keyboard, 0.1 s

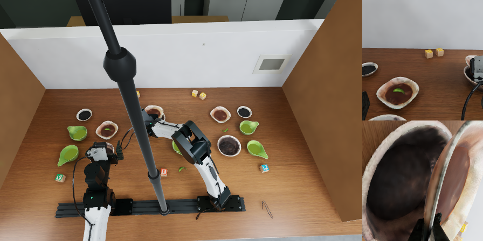R -138 914 610, -4 68 73, -1 -73 68, 5. L -319 804 406, -6 8 99, 100 -2 7, 101. Camera 995, 2 83 56, 100 -2 0

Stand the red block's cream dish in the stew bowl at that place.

R> f1 x5
